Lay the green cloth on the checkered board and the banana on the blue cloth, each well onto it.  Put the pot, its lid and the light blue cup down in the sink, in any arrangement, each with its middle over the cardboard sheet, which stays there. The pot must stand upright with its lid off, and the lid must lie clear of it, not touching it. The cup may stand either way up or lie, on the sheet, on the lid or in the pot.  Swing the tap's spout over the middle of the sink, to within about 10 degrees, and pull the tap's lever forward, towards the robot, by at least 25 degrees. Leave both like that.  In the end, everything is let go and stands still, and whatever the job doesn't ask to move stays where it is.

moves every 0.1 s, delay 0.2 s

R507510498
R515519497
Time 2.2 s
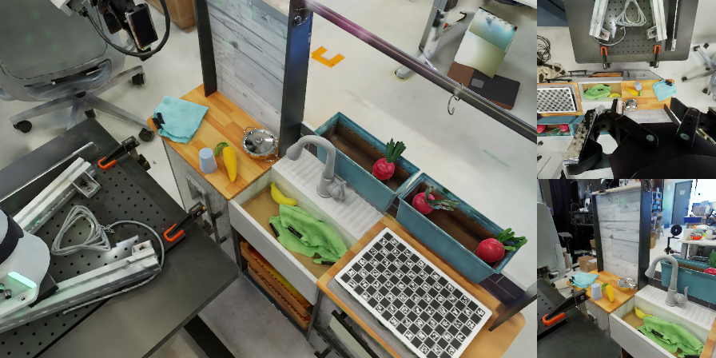C557 R441629399500600501432500573085e354547316

R523530495
R530537493
R526530493499498500500
R528531492
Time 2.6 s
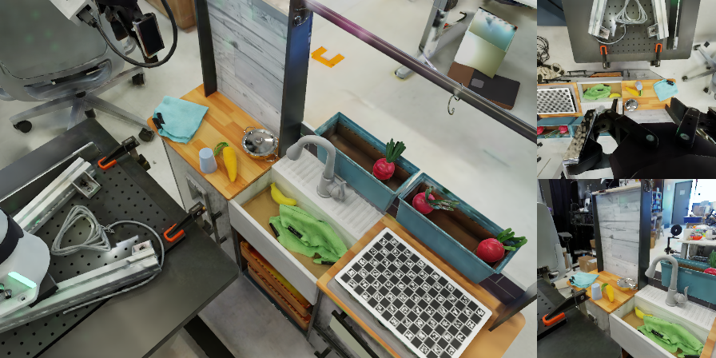C557 R445636398500600502433499574085e357546318

R530531492
R533535491
R526527492
R527529492499498499500
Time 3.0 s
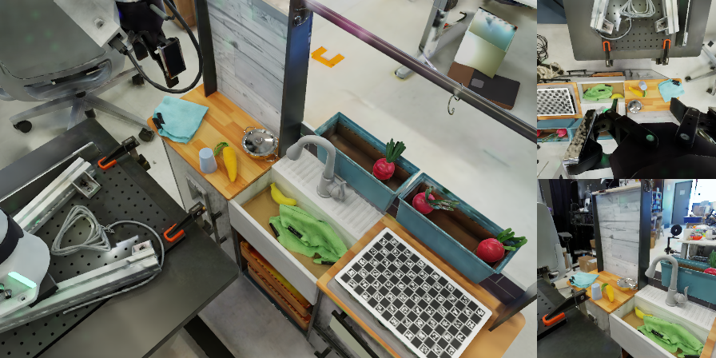C557 R452645397499600501432498574085e363544323

R529530493499497498500
R532535492500497498500
R528530492
R528532491
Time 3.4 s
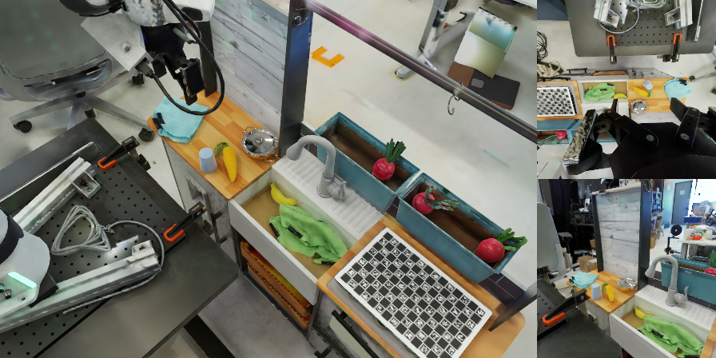C557 R459654395500600501432499573085e369543328

R530533491
R533535491
R529529493499498499500
R530530494
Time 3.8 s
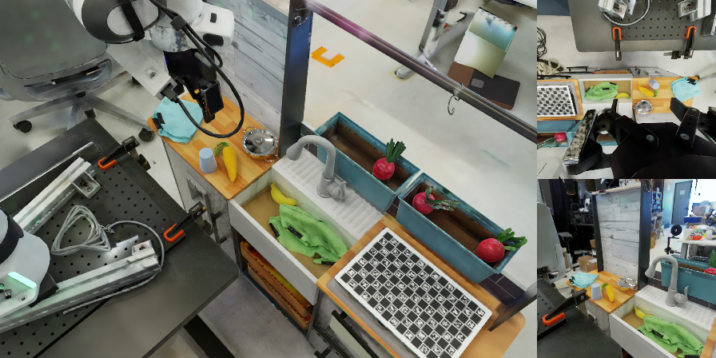C557 R465664392500600501431499573085e377542334

R532531495
R536534495500497500500
R531529495
R532531496
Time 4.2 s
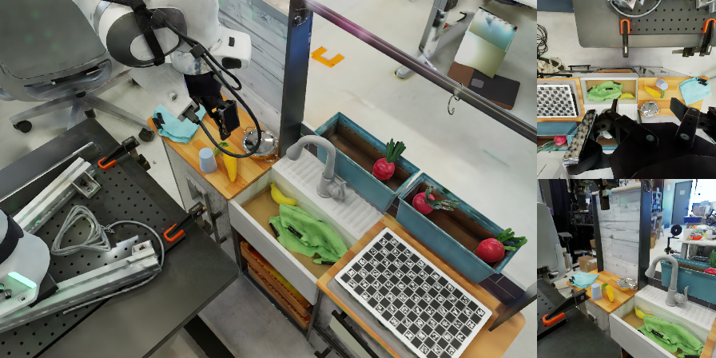C557 R472674390500600500430500572085e385543340

R533532497
R536536496
R531530497
R532532496
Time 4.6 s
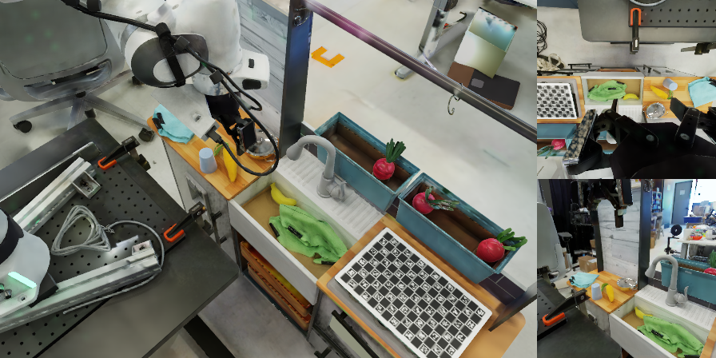C557 R478682388500600500429500571085e394546345

R533533497500498500500
R536536496
R532530497
R533532497
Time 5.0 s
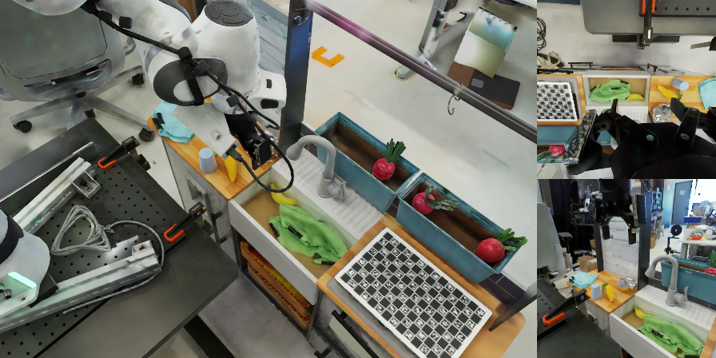C557 R485692386500600500429500571085e403550352

R533533497
R536536497501498499500
R530531499
R531533499
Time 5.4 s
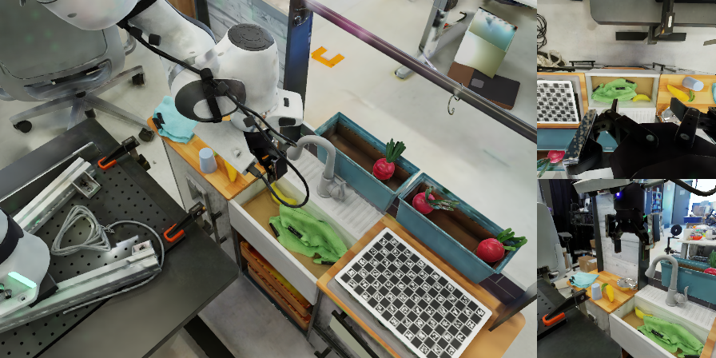C557 R493701384500600499429500570085e412556357

R532534500
R535537500
R531531500
R532533500502498500500
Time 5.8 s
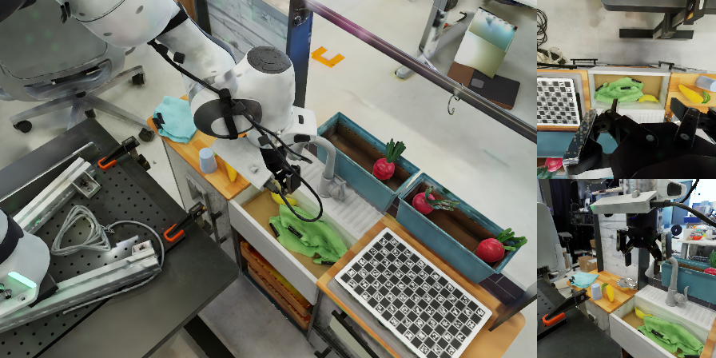C557 R500711382500600499428501569085e421562360

R533535500
R535538500
R531532500
R531535501
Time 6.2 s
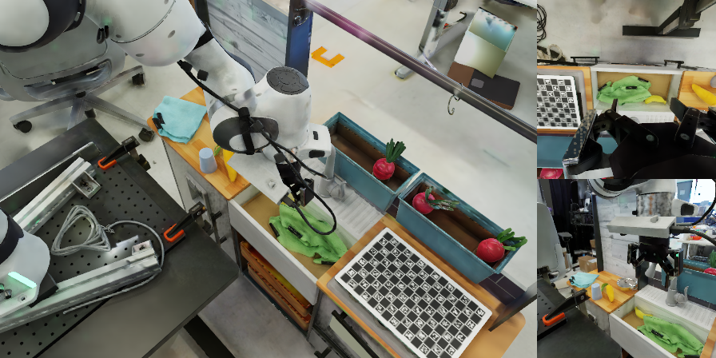C557 R507720380499600498427501569085e429571362

R531537502
R533540502502498499500
R529534503
R529537503
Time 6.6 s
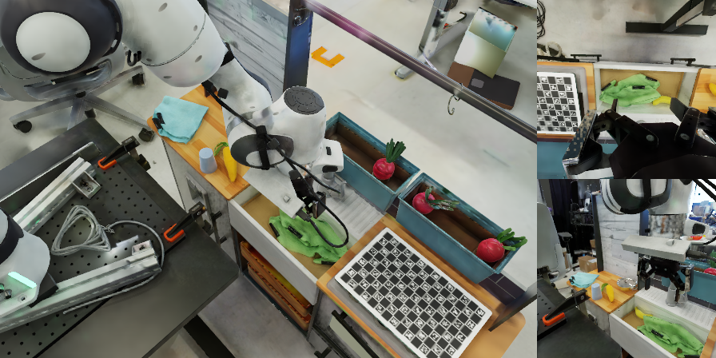C557 R515731378499600498427501568085e437581362

R529539504
R529541504
R526536504
R523534505
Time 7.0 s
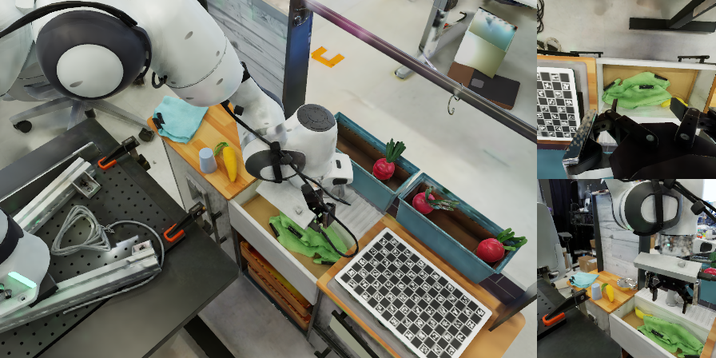C557 R521742377499600498426501568085e443591363

R520530506
R518526507
R516522506
R514519505
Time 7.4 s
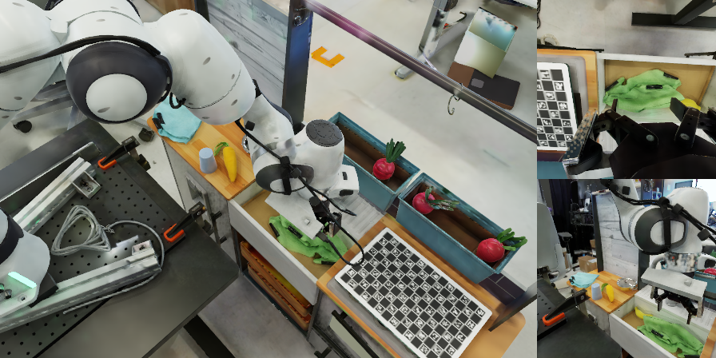C557 R525751377500600498426501568085e446601363

R513515505
R512512504
R510511504
R509510504
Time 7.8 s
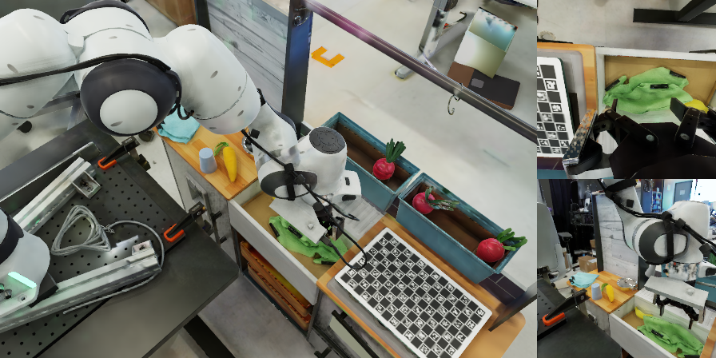C557 R527756378500600498426502568085e448606363

R508510504
R508508504
R506505503
R505503503
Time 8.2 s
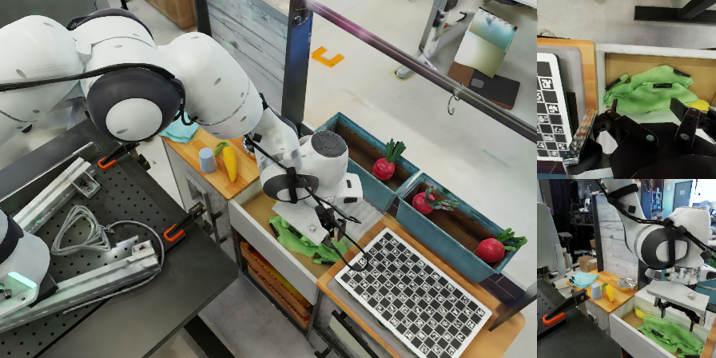C557 R528759378501600498426502567085e448609363

R504501503
R504500503
R504500503
R503500502
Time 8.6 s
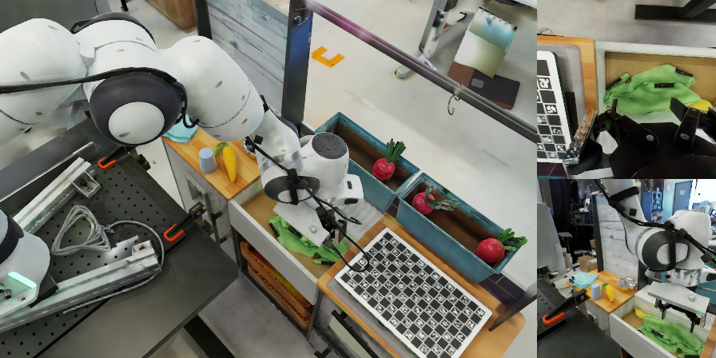C557 R529760378501600498426502567085e449611363

hold
hold
hold
hold
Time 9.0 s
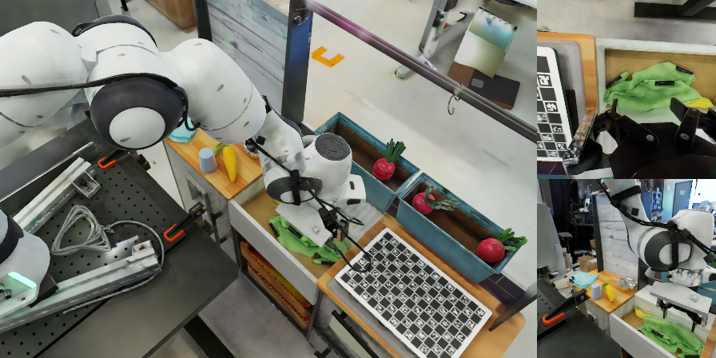C557 R530759379500600500426500567085e449611362

hold
hold
hold
hold
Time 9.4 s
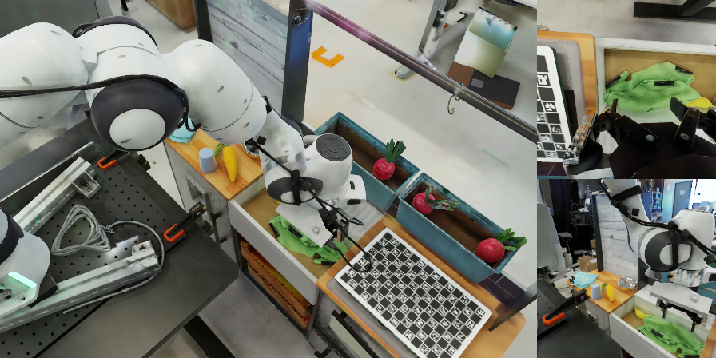C557 R530760379500600500426500567085e449613362

R500507500
R500515501500499500500
R501529502500498500500
R503540503500497500500
R505546503
R506545503
R508539503
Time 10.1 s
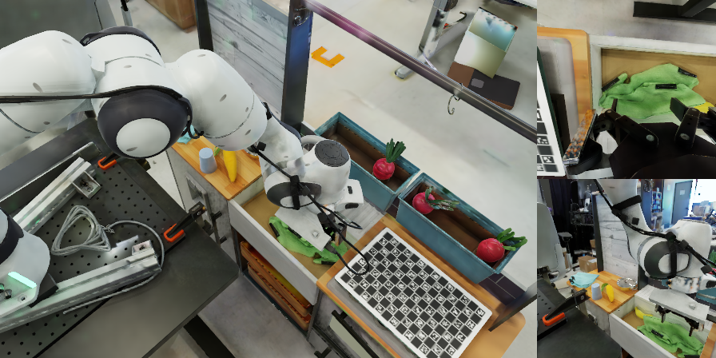C557 R529768379499600500425499566085e450619362

R508530502
R508524502
R507519501
R507515501
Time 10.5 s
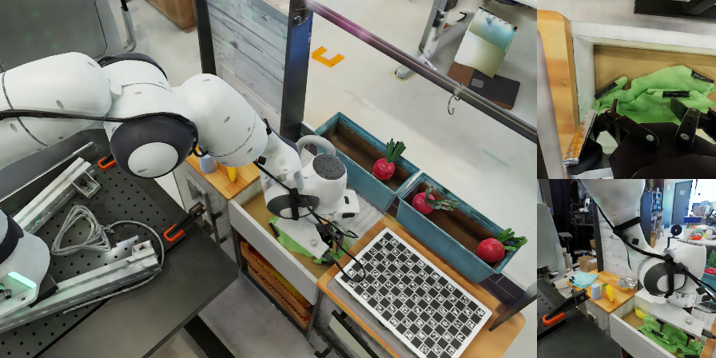C557 R529779380499600500424499565085e450629362

R506513501
R505513500
R503514499
R502517499
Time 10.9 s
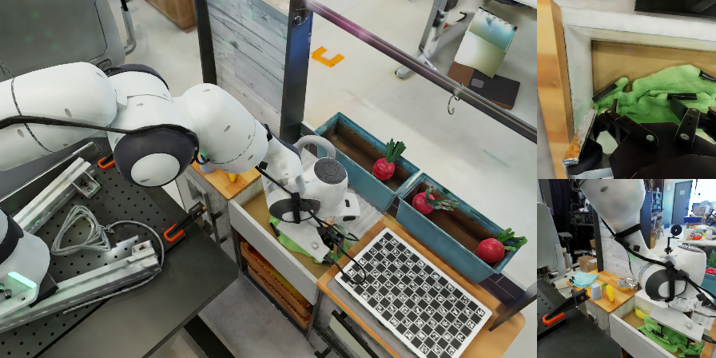C557 R530781380499600500424499565085e450634362

R502517498
R501517498499499499460
R501516497499499498460
R500516497499499498460
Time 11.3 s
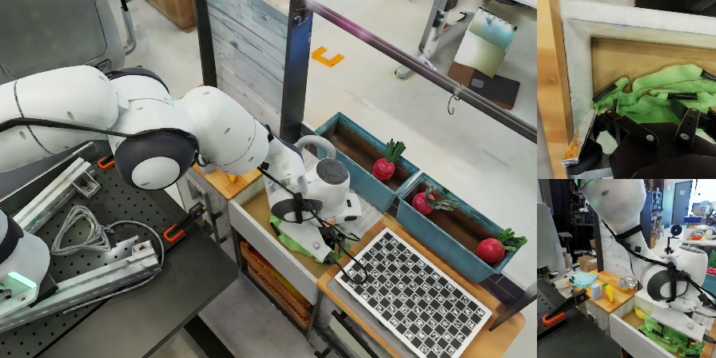C557 R531782381498600501424498565083e450635361

R502517493499500497460
R500520492499500496460e499516497
R496521495499500497460
R496519495499499497460
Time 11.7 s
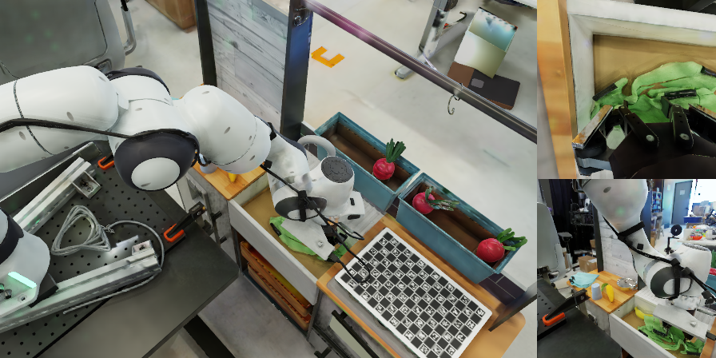C557 R531781381497600501424497565054e450635361

R496519495499499497460
R496519495499499497490
R496519495499499497490
R496519495499499497490
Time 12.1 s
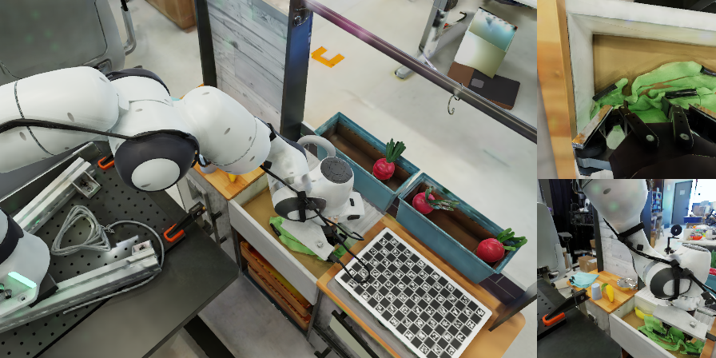C557 R531781381497600501424497565054e450635361

R496519495499499497490
R496519495499499497490
R496519495499499497490
R496519495499499497490
R496519495499499497490
R496519495499499497490
R496519495499499497490
R496519495499499497490
R496519495499500497490
R496510495499500497490
R496500494499499497490
R495482494498500497490
R495464494498499497490
R494441493
R494422493
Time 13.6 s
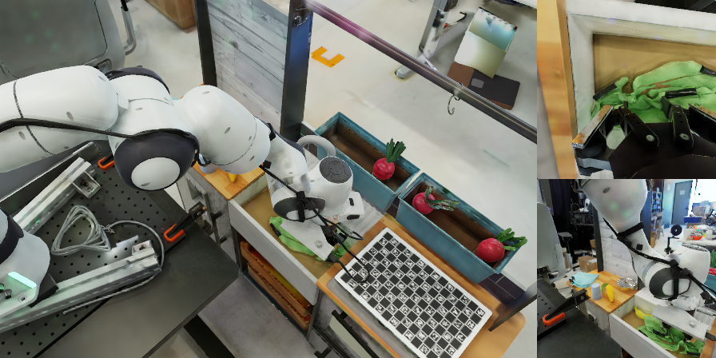C557 R532779381499600501424498565054e450631361

R494408491
R492427488
R489426485
R492427479497500500490
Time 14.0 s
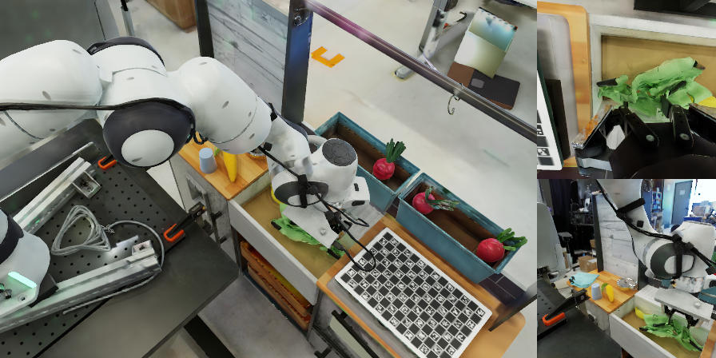C557 R534760383500600503424498565054e450616361

R497421474497501499490
R507418467497501498490
R514418461497502498490
R521427455497503498490
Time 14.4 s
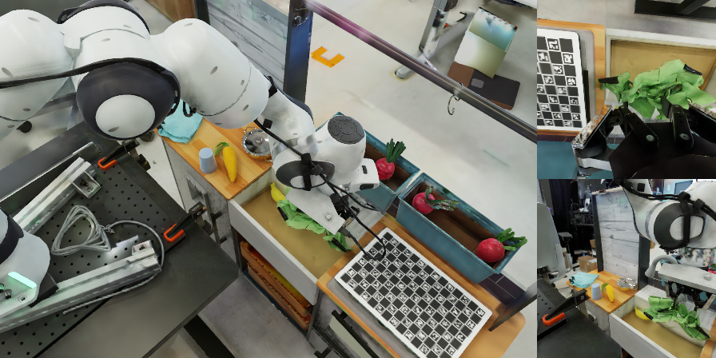C557 R537741379502600502425500566054e447601359

R527437452498503498490
R529456455498503498490
R531472460498502498490
R534484465498502498490
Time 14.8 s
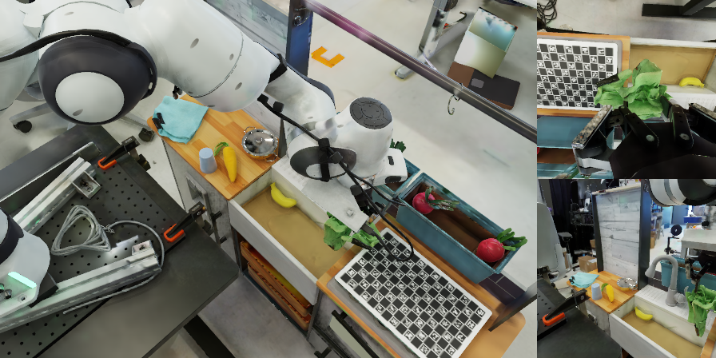C557 R546721367505600502427502569054e445591354

R527492475497501498490
R530502476497501497490
R534510475497501497490
R538514471497501496490
